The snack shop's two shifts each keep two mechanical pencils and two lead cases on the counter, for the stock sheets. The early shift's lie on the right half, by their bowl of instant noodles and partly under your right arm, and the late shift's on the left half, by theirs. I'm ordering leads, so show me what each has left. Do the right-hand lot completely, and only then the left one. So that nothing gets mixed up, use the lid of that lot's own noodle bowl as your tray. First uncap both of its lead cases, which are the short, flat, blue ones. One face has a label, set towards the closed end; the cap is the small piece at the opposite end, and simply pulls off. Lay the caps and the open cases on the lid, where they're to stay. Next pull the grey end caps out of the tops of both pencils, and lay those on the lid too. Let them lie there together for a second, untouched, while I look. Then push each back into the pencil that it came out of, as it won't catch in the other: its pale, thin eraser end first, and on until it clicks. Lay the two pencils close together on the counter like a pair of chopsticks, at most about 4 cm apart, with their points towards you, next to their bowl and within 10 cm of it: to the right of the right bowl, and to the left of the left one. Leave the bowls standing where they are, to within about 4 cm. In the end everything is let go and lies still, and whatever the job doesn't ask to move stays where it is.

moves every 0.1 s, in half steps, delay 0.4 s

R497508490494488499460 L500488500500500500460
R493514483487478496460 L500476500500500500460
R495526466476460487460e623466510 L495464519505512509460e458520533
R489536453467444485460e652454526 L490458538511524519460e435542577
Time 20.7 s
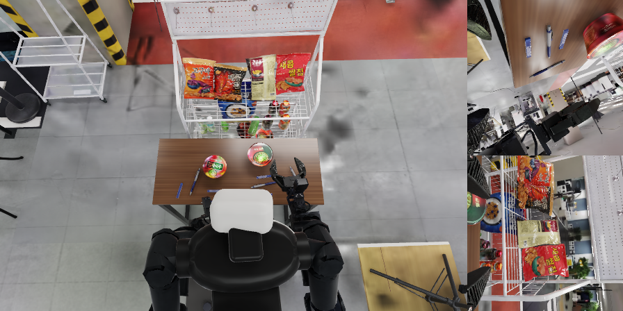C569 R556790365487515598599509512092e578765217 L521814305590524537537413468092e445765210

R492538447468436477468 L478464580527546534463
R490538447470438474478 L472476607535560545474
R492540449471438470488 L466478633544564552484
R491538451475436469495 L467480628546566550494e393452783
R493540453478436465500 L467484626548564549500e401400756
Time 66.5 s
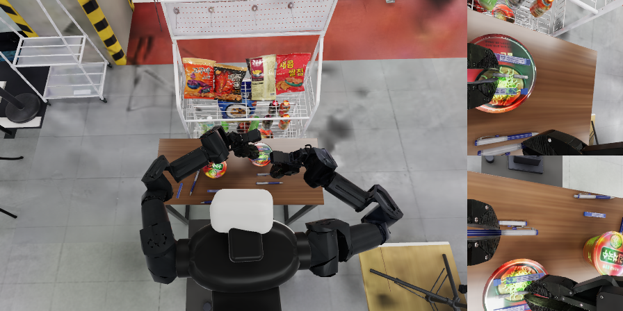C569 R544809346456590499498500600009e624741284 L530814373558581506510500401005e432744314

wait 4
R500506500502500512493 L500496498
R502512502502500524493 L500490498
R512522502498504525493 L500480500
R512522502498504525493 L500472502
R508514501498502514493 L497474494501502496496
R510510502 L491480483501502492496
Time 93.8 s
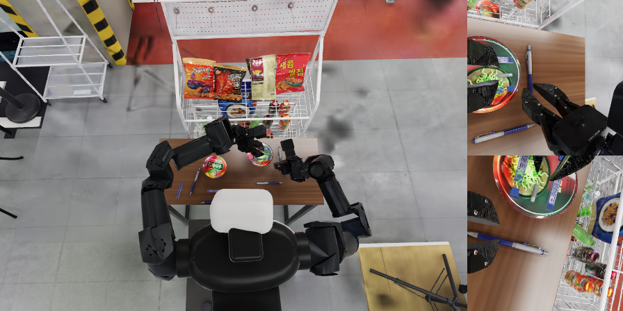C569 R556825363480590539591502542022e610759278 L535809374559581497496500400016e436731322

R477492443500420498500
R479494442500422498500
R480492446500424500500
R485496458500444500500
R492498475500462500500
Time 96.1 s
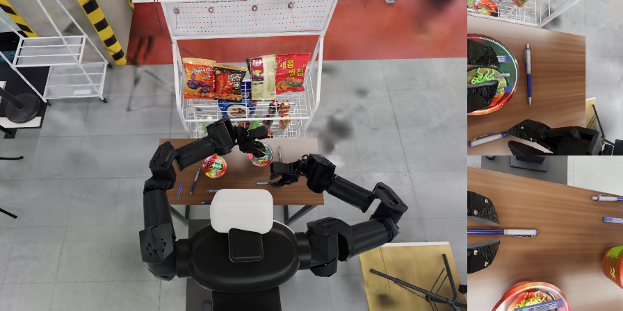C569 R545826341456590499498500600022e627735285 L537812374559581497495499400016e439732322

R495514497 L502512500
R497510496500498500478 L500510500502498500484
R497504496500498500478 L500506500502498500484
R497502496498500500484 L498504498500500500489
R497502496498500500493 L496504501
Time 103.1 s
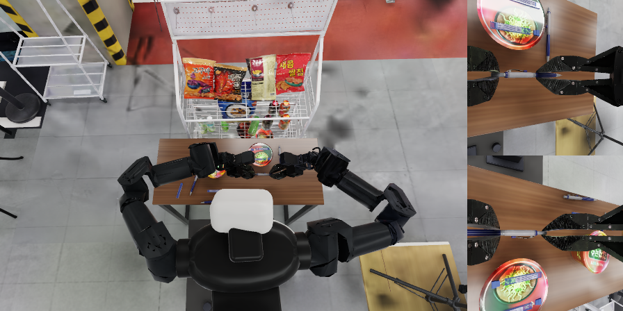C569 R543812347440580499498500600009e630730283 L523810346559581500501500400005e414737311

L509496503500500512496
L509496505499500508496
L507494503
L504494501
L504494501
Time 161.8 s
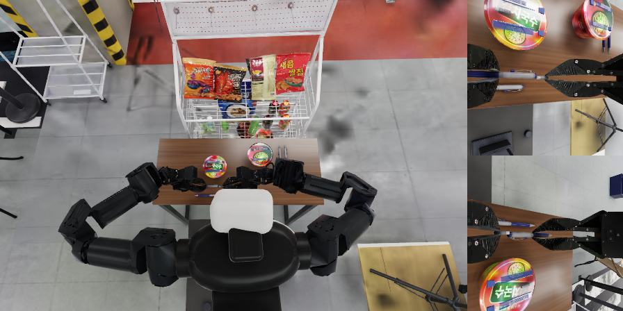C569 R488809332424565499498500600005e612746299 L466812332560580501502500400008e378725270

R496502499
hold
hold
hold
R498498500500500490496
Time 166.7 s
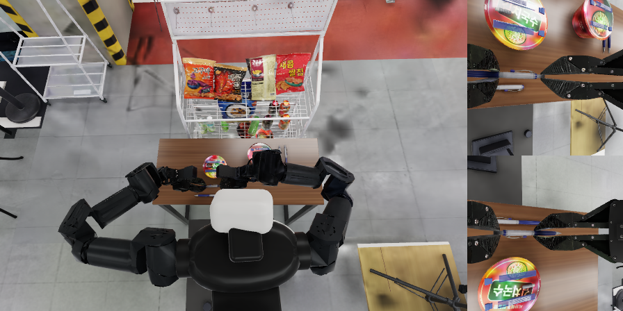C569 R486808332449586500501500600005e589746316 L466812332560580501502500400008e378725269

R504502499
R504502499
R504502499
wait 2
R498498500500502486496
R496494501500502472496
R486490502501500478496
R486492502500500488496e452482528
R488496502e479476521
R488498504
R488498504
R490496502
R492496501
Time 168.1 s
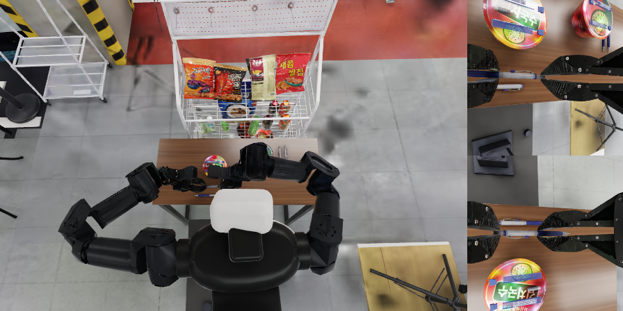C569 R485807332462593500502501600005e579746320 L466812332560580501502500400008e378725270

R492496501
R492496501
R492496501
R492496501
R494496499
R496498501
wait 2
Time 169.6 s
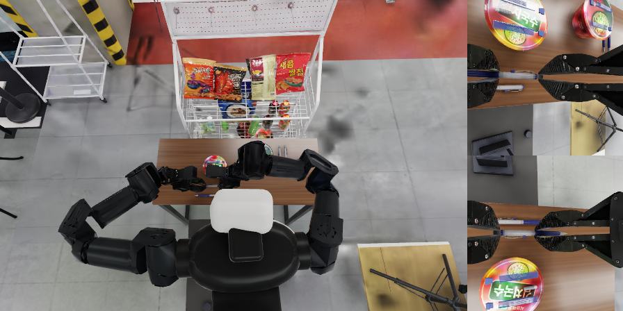C569 R482807332460592500501500600014e578744321 L466812332560580501502500400008e378725270

R504502501
hold
R510496500
R518490499
R520484501
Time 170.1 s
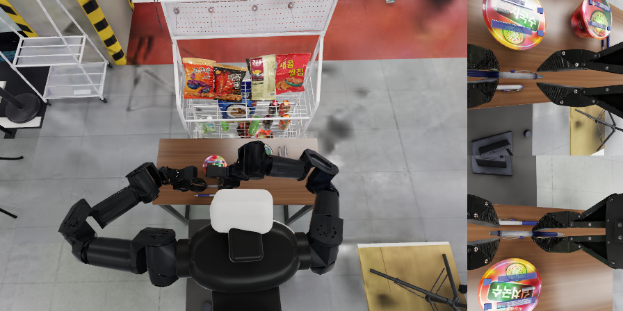C569 R483807332461592500501500600017e579744321 L466812332560580501502500400008e378725270

R518484501e522468513
R510490500e514472512
R506496511
hold
hold
hold
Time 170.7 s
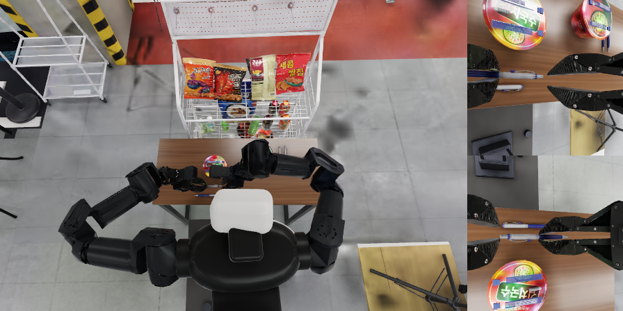C569 R487804332461592500501500600017e583741322 L466812332560580501502500400008e378725269

hold
R496502511500500502500 L492500501500494502493
R491504524501498506500 L484500504500488502493
R478510556500498512500e524456514 L480496515499468506493
R466516580501498518500e518460513 L476492528497448509493
R462520599501498520500 L481486533497436509493
R460524595499498522500 L481486537496430511493
R469520576500500516500 L485484535495430509493
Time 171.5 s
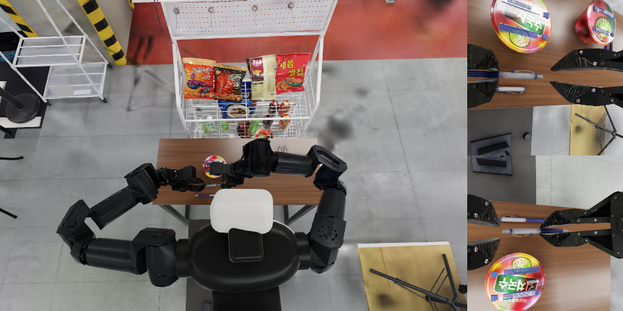C569 R484805336456590499499501600017e584737323 L463813334557581509515500401008e378724269

R477516550500500510500 L490482538495430507493
R487508520 L485494537491428507493
R497506507 L484502541491426505493e533572519
R499504496 L484534539488424504493e543584514
R497502496 L486564539488424500493
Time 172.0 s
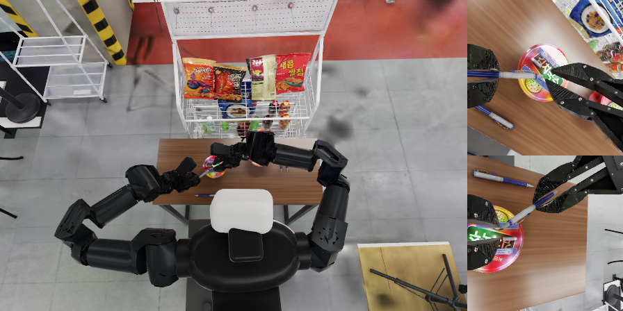C569 R474808358441581499498499600017e585734325 L456810345532587537575501434008e381729270

R497502494 L488580528488434500493
R497502496 L489584520488442500493
L496564511492466499493
L500546502496486499493
L500526502
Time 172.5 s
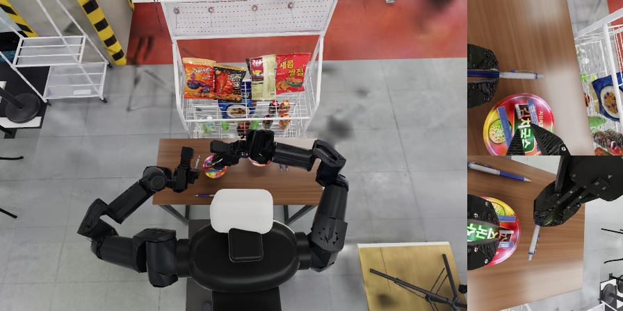C569 R474809358441581499498499600017e584734325 L451821355502591541600501493008e389744273

L502518500
L502510500500500500514
L502504502502500500510
L504500501502500498508
L504500499
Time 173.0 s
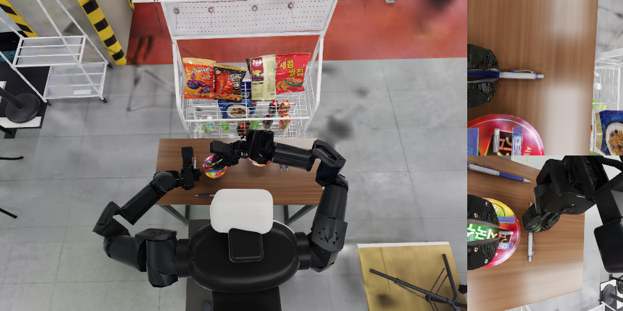C569 R474809358441581499498500600017e584734325 L450830356498593538600500504008e394751274

hold
hold
hold
hold
hold
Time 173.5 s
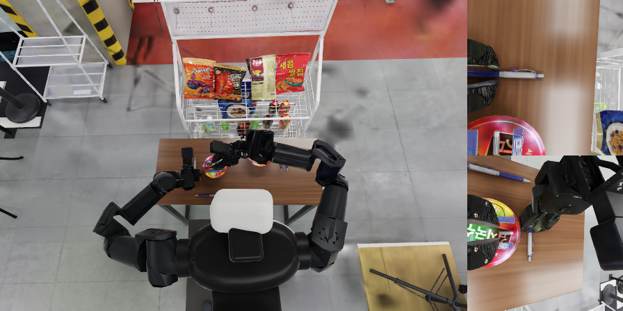C569 R474809358441581499498500600017e584734325 L451830356499592538600500504016e394751273

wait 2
L500490500
L500480500
L500474498500504502507
L502472498500508502507
L508450485500528502505
L510430474502546500500
L513420468504562499500
L514424461504570501500
L516448459506572501500
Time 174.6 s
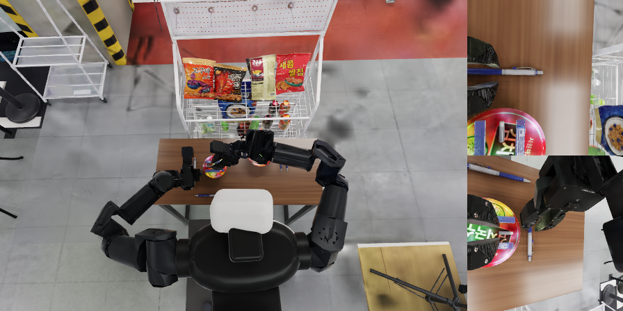C569 R474809358441581499498500600017e584734325 L452822352504593538600499490022e390746274

L514470461506572499500
L515490455504572501500
L514494457504570501500
L517498451502572500500
L517500449502574500500
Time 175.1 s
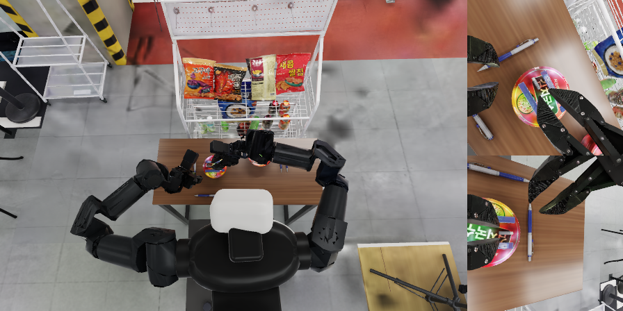C569 R474809358441581499498500600017e584734325 L458810342527591531578498437022e383734274

L516506447502574500500
L514514445500570500500
L508544460500546500500
L503570479500526500500
L500570486496510501500
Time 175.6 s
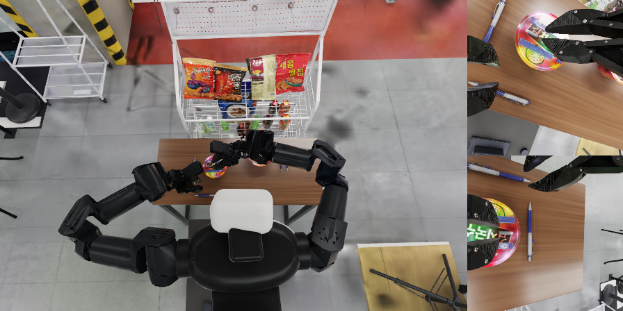C569 R474809358441581499498500600017e584734325 L463809330543590508518500402022e380726272

L499558492
L498532498
L498512498
hold
Le501510496
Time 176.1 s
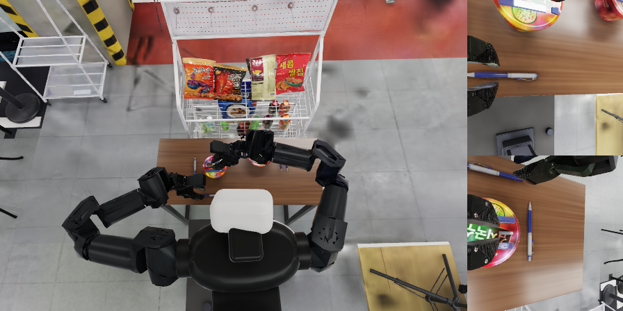C569 R474809358441581499498500600017e584734325 L464822326544590500501500400022e380727272

Le501510496
hold
hold
hold
R496506499 L508512501
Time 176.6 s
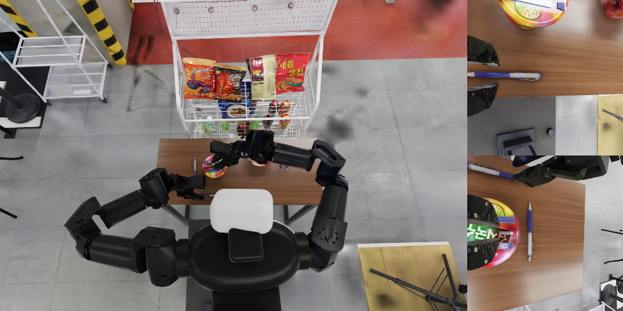C569 R474809358441581499498500600017e584734325 L464822326544590500501500400022e380729272

R492514499 L516522502
R494512499 L512518500
R496512501 L506516499
R494510503 L504518499
R494512501 L508518497
R496510501 L506516499
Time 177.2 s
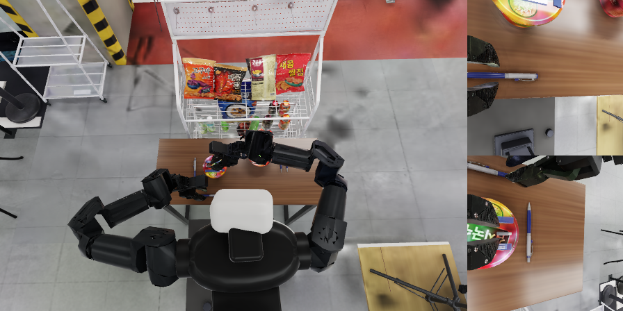C569 R473811358441581498497500600017e583735325 L466825326544590500501500400022e382732273

R496510503 L506516501
R498508502 L504514499
R498508500 L502514498
R498508500 L500514500
R498506500500500500483 L500510500500500502478
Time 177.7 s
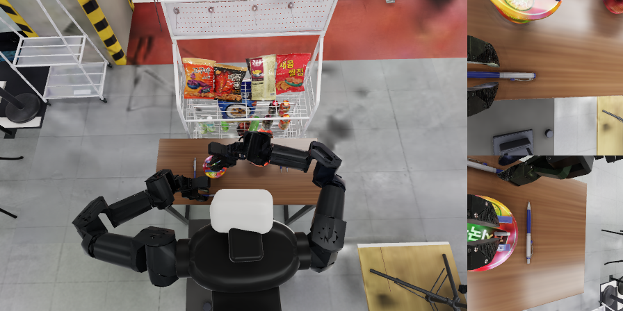C569 R472813358441581499497500600017e581736325 L468828326544590500501500400022e383735274

R500504502500500500483 L500504500500502500478
R502504502500500500489 L498502500500500500484
R504504501 L498502498500500500493
R504504501 L498502500500500500493
R504502501 L498502500500500500493
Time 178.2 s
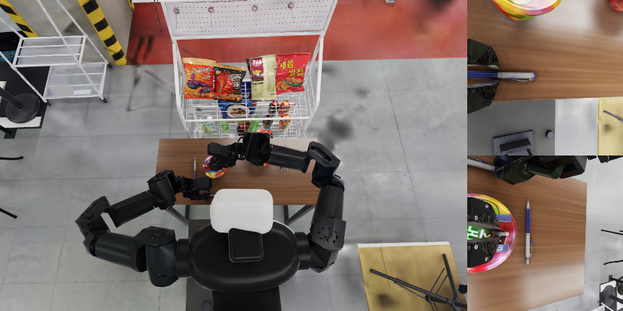C569 R471814358441580499497500600005e580737325 L469830326544590500501500400008e384736275

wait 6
R500496500 L498488500
R500488500 L498474500
R500480500 L496438515500500488493
R498472502 L497408533502500473493
R503474493501500504496 L486416543504498473493
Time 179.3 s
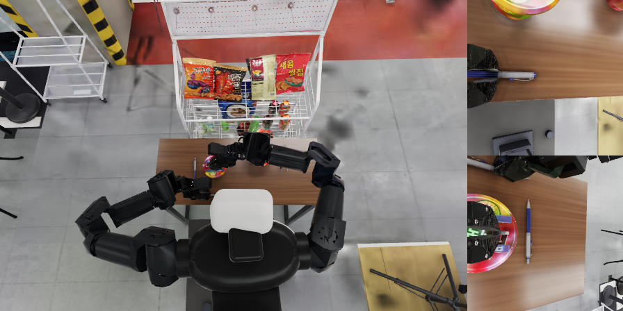C569 R471814358441580499497500600005e581736325 L468830326544590500501500400008e383734274

R512478484501500508496 L488434538502498475493
R536486454500500514496 L497466519500498486493
R551488425501500520496 L498488510
R563492409499500522496 L506496499
R560488404500498524496 L506496499
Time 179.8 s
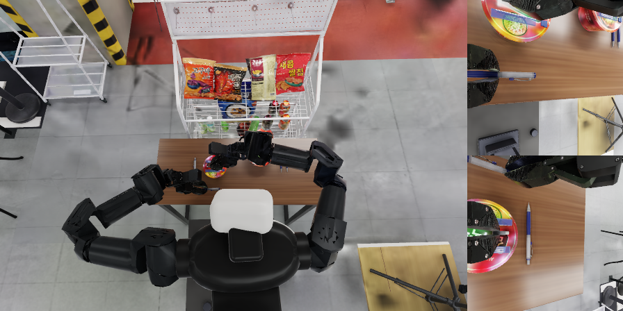C569 R475810355439579499498500600005e590736321 L466813332560580500501500400008e379727270

R547492420499498520496 L506496501
R532494430498498516496 L506496501
R506492461500500510496e525512466 L504496501
R491496483e502514488 L502496502
R486490498 L502498502
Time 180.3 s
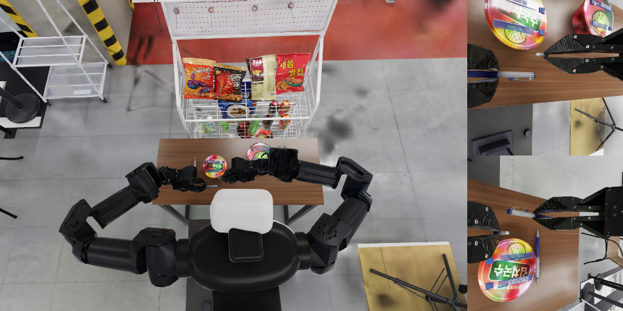C569 R490809336426567499498500600005e609738308 L466813332560580501502499400008e379726269

R490492502
R494494501
R494494501
R494494503
R494494503
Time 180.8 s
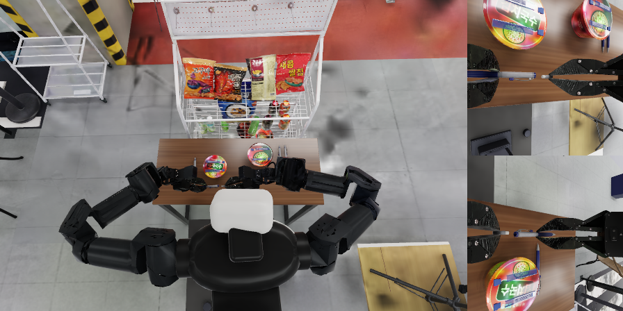C569 R490809332424565499498500600005e614739303 L466812332561580501502499400008e379726270

R494494501
R496496501
hold
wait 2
R496502501
R490502502
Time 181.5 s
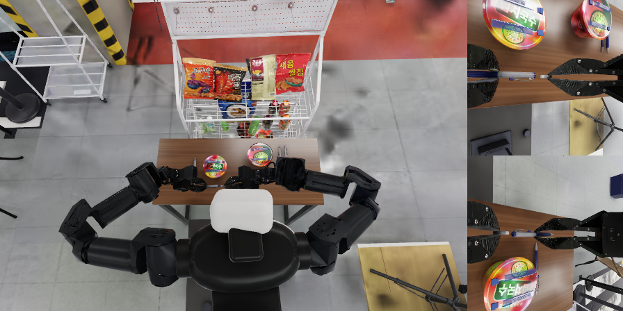C569 R489808332424565499498500600005e613739303 L467812332561580501502499400008e379726270

R492502501
R494502501
R496504501
R494504501
R496504501
R496504499
R496504499
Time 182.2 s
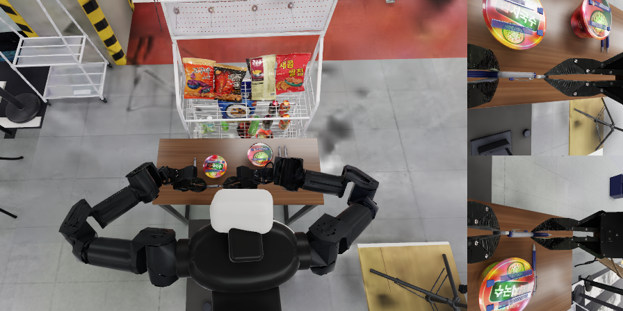C569 R487809332424565499498500600005e612740304 L466812332561580501502499400008e379726270

R496504499
R496502499
hold
hold
hold
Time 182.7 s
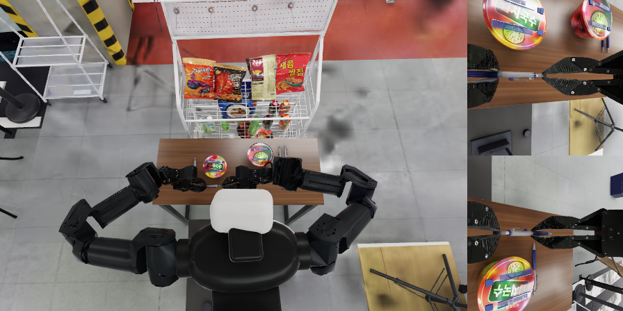C569 R486809333424565499498500600005e611740305 L466812332561580501502500400008e379726270

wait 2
R498498498501500492496
R498496500499502482496
R498490502501502478496
R499488504502500475496
R497490505501500478496
R495490507501500482496
R496492503502500490496
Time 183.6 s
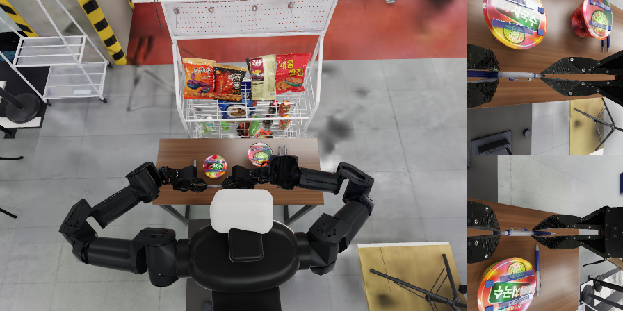C569 R486809332431573499500501600005e607740309 L466813332560580501502499400008e379726270

R496492501501500496496
R495494497
R495494497500500498496
R494494499501500492496
R490496502500500488496
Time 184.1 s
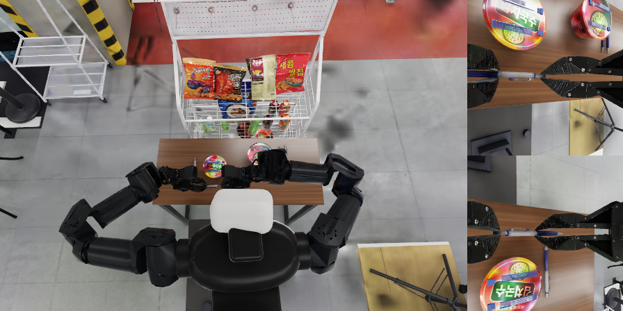C569 R486809332442582500500500600005e598739316 L466812332561580501502500400008e379726270

R490494503501498494496
R492494503
R494494501
R494494501
R496494501
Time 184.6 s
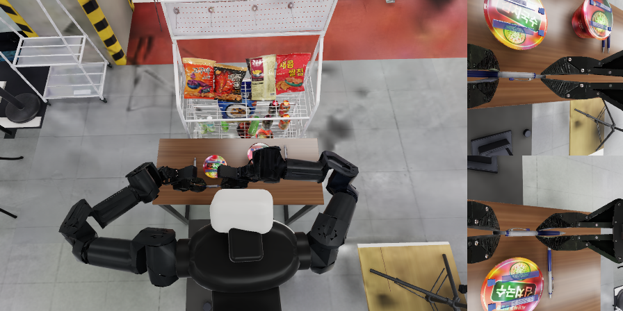C569 R486809332448585500501500600005e595739318 L466813332560580501502499400008e379726270

R496494501
R496494501
R496496501
R496496501
R496496501
R496496501
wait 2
R498500500499502494496
R496500499498502488496
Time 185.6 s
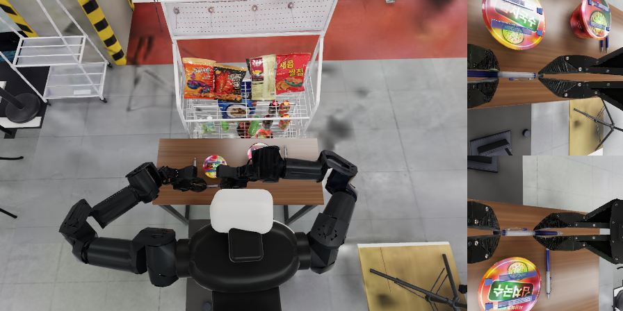C569 R485808332447585500500500600005e593739319 L467812332561579501502500400008e379726270

R494502501500500486496
R494502501500500486496
R494502501499500492496
R494502501e494482511
Re502482510
hold
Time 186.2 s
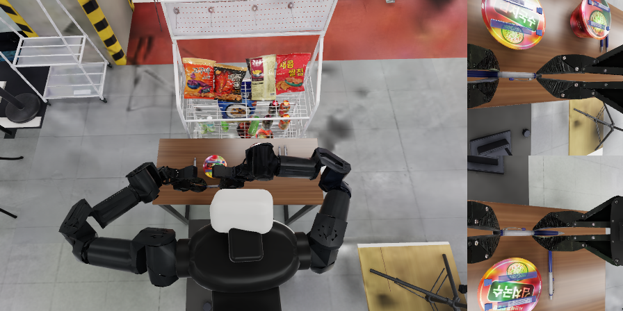C569 R484808332456590500500500600005e587738322 L467812332561580501502499400008e379726270

hold
hold
hold
R500500500500500500514
R500500500500500500513
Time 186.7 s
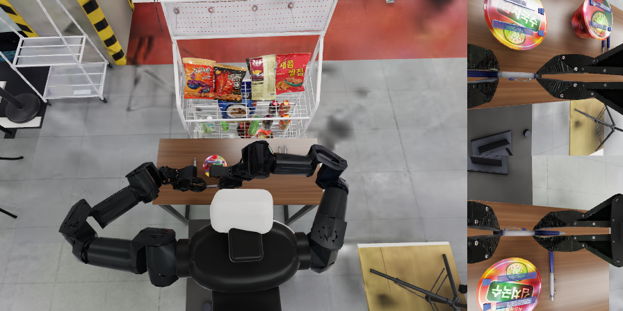C569 R483808332456590500500500600005e585737323 L466812332560580501502499400008e379726270

R500500500500500500510
R504502499502500500505
R506504501
R506504501
R506506501
R504504499
R512498500
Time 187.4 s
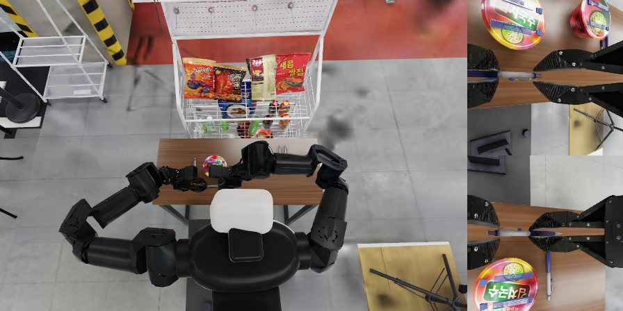C569 R482808332455589500500500600016e585737323 L467812332561579501501500400008e379726270

R518490499
R520486499
R518484501
R510490502e513478504
R502494502e505482507
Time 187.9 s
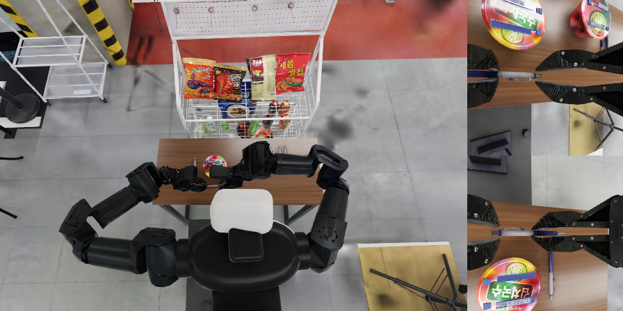C569 R485807332456590500500500600017e587736323 L467812332561579501502500400008e379726270

R501498506
R501498504
hold
hold
hold
